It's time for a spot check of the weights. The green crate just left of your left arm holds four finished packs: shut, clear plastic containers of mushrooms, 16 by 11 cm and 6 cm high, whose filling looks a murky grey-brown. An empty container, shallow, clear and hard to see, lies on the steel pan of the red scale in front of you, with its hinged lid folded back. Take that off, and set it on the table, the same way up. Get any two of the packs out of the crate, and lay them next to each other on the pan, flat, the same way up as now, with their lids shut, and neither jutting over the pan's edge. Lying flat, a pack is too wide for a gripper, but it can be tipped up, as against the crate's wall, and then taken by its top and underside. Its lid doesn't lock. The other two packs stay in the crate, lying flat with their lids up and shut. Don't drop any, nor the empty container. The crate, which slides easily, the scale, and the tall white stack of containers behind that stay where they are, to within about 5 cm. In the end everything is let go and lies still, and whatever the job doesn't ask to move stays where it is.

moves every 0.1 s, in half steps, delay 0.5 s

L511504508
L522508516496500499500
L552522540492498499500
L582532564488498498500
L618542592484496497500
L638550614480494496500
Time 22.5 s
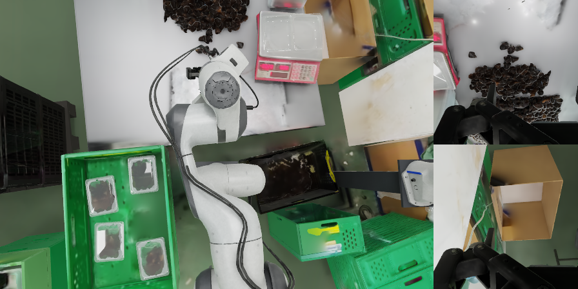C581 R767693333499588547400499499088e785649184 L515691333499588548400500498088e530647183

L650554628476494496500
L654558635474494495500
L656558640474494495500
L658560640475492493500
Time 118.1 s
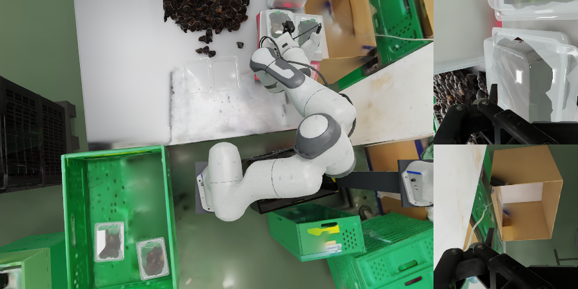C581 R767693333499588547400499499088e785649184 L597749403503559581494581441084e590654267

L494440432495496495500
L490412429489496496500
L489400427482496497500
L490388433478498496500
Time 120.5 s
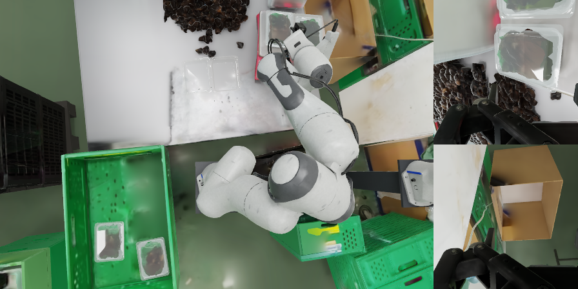C581 R767693333499588547400499499088e785649184 L596724382503570572495572430084e568630241

hold
hold
hold
hold
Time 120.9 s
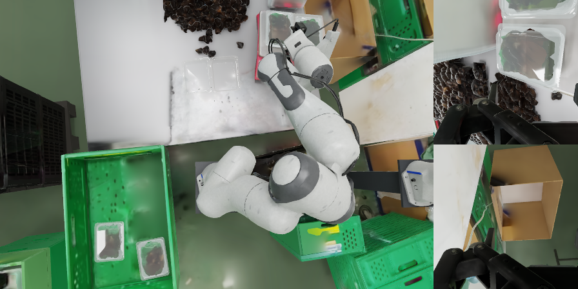C581 R767693333499588547400499499088e785649184 L596723382502569572496572431084e568631241

hold
hold
hold
hold
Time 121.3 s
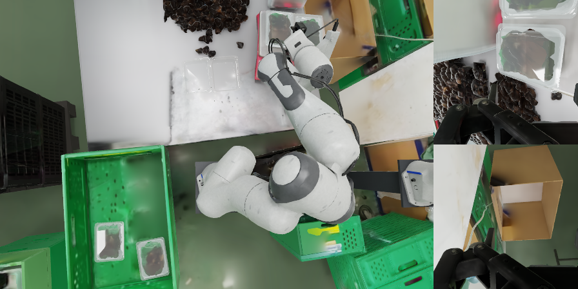C581 R767693333499588547400499499088e785649184 L596723382502569572496572431084e568631241

hold
hold
hold
hold
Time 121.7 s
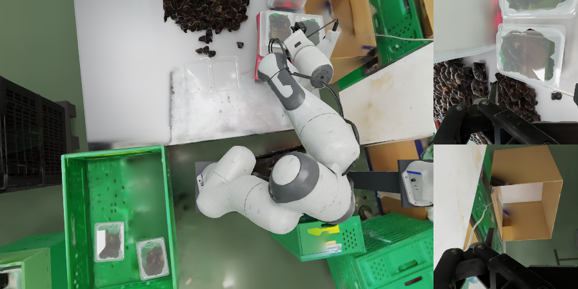C581 R767693333499588547400499499088e785649184 L596723382502569572496572431084e568631241

done
